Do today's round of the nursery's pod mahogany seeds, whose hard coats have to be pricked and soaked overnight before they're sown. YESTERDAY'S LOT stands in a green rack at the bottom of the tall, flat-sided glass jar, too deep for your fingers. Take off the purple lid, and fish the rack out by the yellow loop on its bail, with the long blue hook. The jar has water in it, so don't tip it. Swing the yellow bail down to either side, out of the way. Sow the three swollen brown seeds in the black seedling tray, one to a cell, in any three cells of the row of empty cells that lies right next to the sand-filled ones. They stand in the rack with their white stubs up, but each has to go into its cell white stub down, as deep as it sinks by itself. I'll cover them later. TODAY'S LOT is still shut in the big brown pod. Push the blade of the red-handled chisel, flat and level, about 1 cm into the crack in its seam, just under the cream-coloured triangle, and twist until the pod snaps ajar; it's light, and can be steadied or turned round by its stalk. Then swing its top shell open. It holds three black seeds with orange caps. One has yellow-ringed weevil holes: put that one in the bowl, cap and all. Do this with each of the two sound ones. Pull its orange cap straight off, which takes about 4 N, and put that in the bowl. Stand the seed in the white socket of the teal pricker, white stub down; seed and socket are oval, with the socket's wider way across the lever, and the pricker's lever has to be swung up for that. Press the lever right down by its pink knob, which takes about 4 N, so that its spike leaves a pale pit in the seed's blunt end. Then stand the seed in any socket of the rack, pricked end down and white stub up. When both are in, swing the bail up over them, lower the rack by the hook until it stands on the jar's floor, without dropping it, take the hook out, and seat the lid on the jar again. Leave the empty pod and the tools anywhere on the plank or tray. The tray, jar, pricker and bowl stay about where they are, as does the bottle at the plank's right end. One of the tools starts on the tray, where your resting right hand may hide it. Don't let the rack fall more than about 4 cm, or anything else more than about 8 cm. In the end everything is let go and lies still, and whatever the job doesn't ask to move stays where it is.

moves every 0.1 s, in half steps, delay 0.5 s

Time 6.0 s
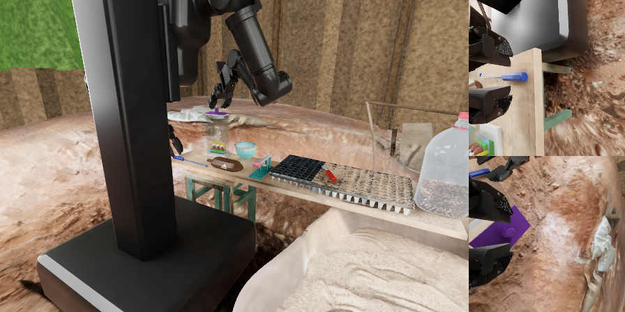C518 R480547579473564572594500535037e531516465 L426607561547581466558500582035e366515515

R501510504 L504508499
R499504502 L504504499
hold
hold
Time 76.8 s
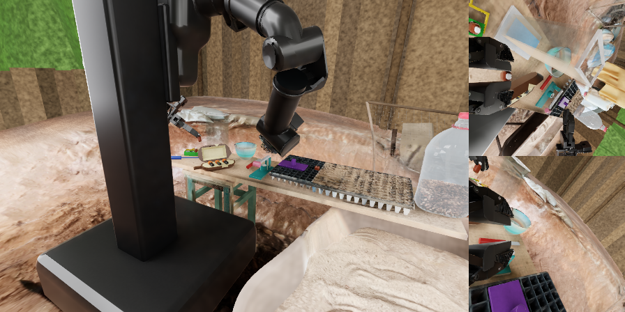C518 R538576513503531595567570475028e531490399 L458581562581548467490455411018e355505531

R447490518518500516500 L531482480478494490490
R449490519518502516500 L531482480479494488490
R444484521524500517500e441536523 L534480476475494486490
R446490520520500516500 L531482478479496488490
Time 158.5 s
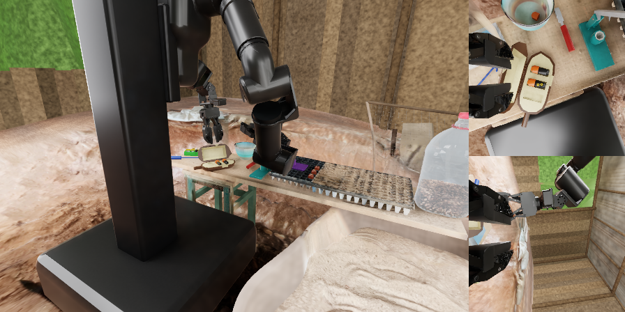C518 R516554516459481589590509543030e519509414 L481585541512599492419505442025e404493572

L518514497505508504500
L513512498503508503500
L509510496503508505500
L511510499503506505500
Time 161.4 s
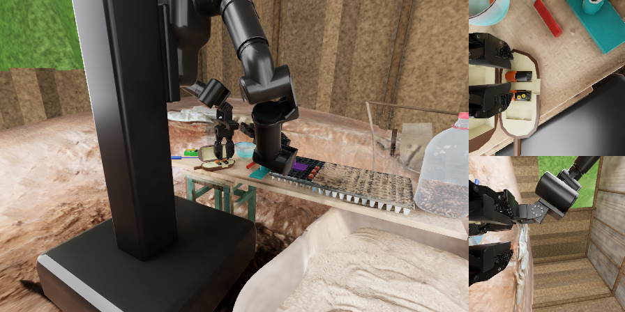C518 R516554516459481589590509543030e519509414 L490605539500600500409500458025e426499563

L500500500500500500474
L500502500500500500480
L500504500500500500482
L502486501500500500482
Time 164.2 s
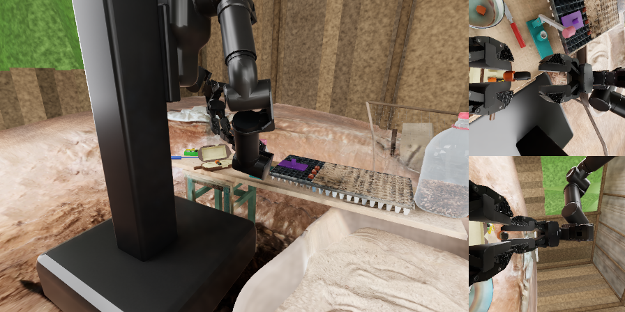C518 R494564524456483588588510546030e508516421 L488571535524576440412492453019e392493572

hold
hold
hold
R494498513
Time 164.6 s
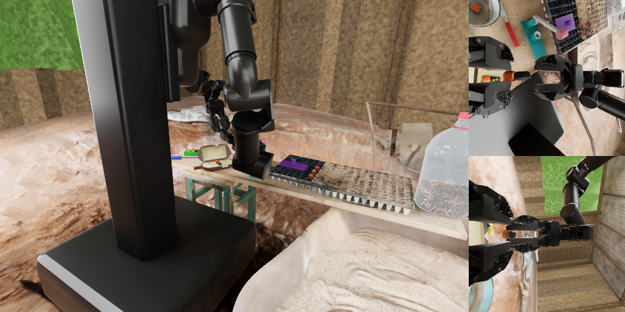C518 R494564524456483588588510546030e508516421 L488567534527570434412490453019e390494571

R486496525498498499500
R488494519
R489492518
R489496518
R489494516
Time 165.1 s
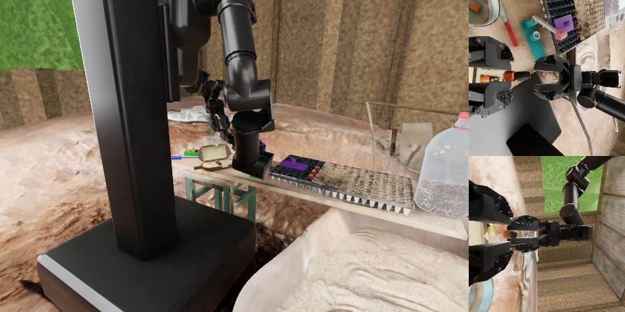C518 R494564524456483588588510546030e508516421 L488567534527569433412490453019e390494571

R491496508
R495500503
R495500503502500501470
R496500501502500501470
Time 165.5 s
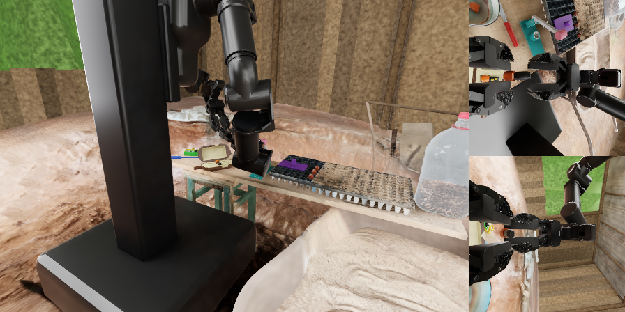C518 R492563528455484588588510547030e508516422 L488567534527569433412489453019e390494571

R496500501500500500479
R496500501500500500485e511498499
R498498499500500500485e511498499 L500500500515502506490
R496500499500498500485 L500500500527504514490
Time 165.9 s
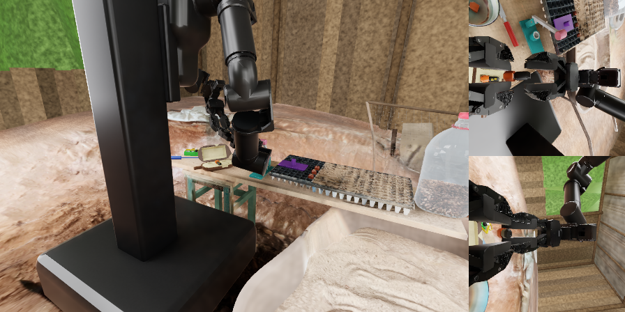C518 R492563529455484588588510547026e508517422 L488567534527569433412490453019e390494571

L501500502524504511490
L498504506515504506490
L495508511508502502490
L494510515
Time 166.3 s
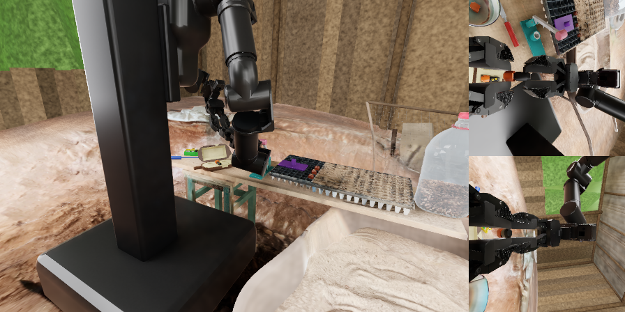C518 R491563529455484588588510547016e509517423 L488568534526572436413489452019e391493572

L494512515
L494512515
L494512515
L494510513
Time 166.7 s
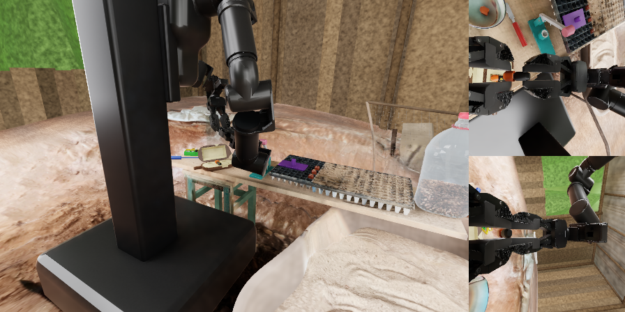C518 R491563529455484588588510547016e509517423 L488567534520580444412490454019e393491573

L496510513
L496510515
L494510515
L494510515
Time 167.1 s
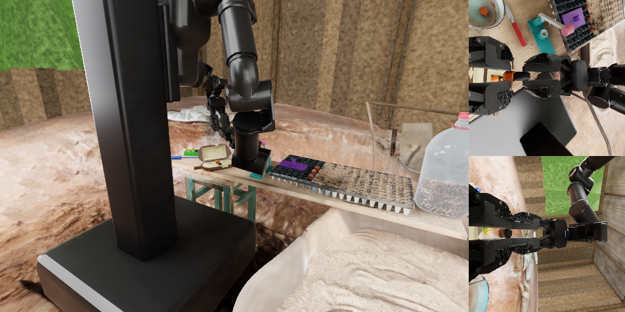C518 R491563530455484588588510547016e509517423 L488567534520580443411490455019e393491573

L496510515
L489518524
L482526532
R516510494490510499490 L511532543515494504490
R530526490480518498490 L548524535522496502490
R521522485482514499490 L551508517517500499490
R518518489484512499490 L544512529518498501490
R522520488482516499490 L548520543525498501490
R525522486481516501490 L554518543525500499490
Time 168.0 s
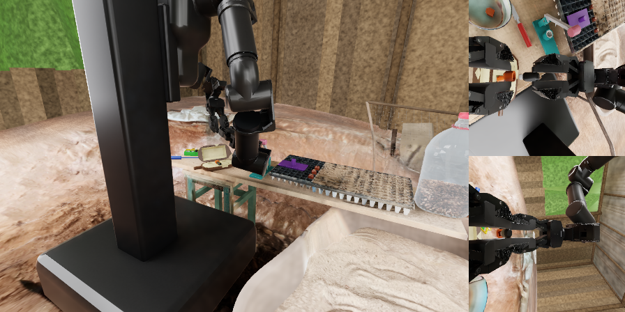C518 R492563530456484589589510545016e509516422 L486571539520581446412490453019e393491573

R521522485481516501490 L551518546525498501490
R525524486482516499490 L552520552527498501490
R523522486482516499490 L550518552525498501490
R525524486480516498490 L548520551525498501490e550506485
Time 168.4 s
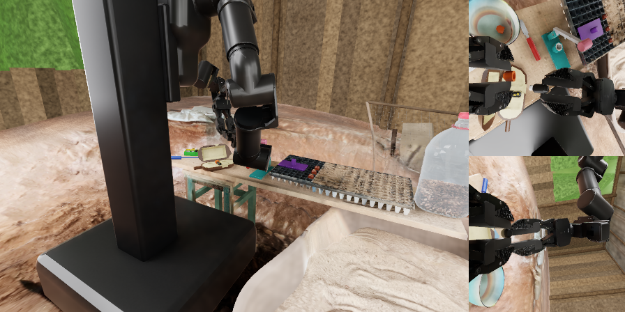C518 R497567528467496594593514533016e510512414 L496574544520588458413496451019e402492574

R525524486479516500490 L547524553527498501490e551508481
R523522486482516499490 L544522544523498500490
R527524485480518498490 L532534532516498501490
R535530481473522499490 L525546528513498499490
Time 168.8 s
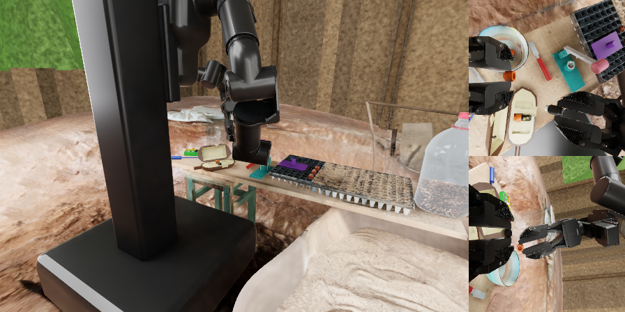C518 R503571526479508597597517520016e509508407 L506578553520594474413505450019e413491573

R539532480471524498490 L513556512508500500490
R535530481473524499490 L506560502
R535530481473524499490 L502560499
R537530481473526499490 L502560501
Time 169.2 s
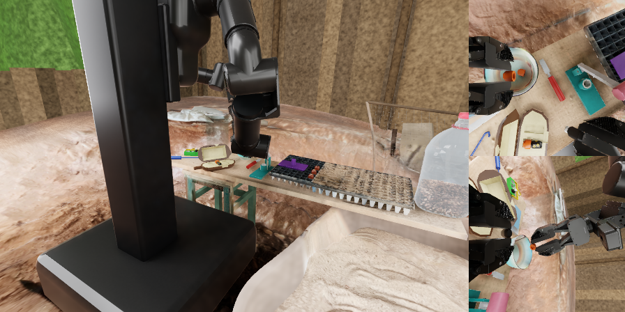C518 R509576523493524597598518503016e508503402 L516583564520598491414513450019e423493569

R537528481473526499490 L501536498499500502514
R537528481473524500490 L499512498499500502509
R538528484473524500490 L502500501500500500507
R540528484471524498490
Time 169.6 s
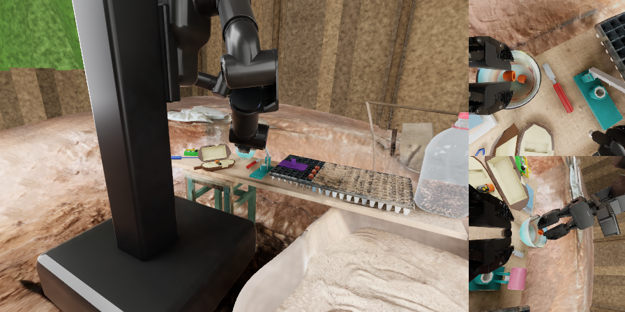C518 R518583519510543590597515482016e507499398 L518594565520598494414515451019e428495565

R535524487476522497490 L499470502
R534520491480520498490e473522521 L497440503
R526518491484516499490e478520519 L500438508
R515506498492508498490 L498452487496490491473e462508510
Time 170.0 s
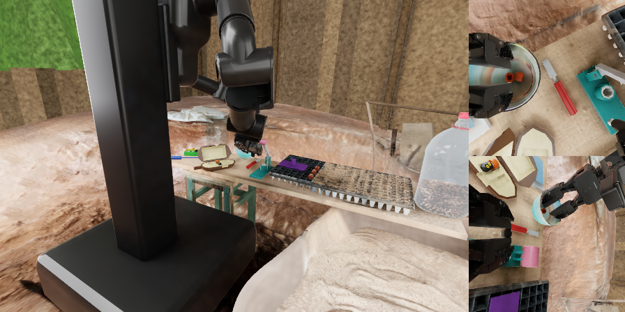C518 R526590515526560576592509462016e504499398 L518599565520598494414514450026e430497563

R504502499 L497462462490478483473e444528498
L494488442485472479481
R499504498 L495510436483472479500
R499504498 L494522434481470478500
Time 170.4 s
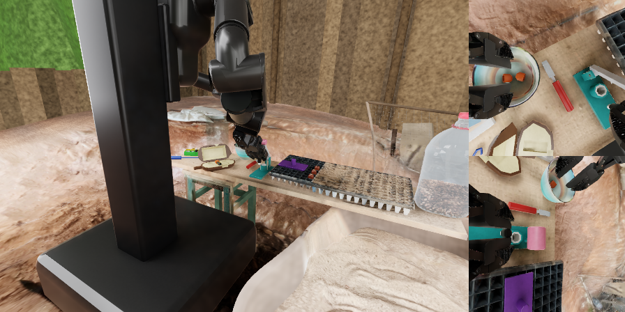C518 R532594513536569563586501450016e501502400 L518592565519598494414514451026e427496565

R499504498 L494522434481470478500
R499504498 L492522435483470479500
L492522435483470479500
L492524433481470478500
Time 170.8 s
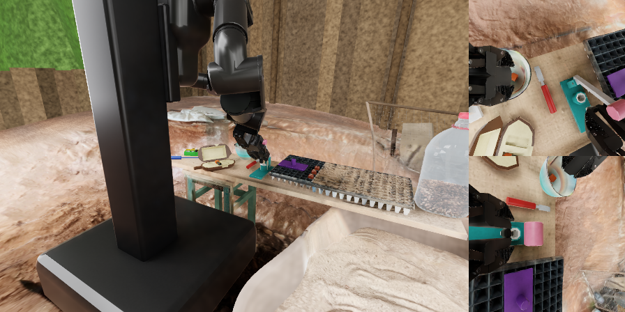C518 R533594513537570561585500448016e500503401 L518586558533594492425521437000e418500564

Re511498499 L492524433481470478500
Re513498499 L492524433483470479500
L492522433483470479500
L492522433481472478500
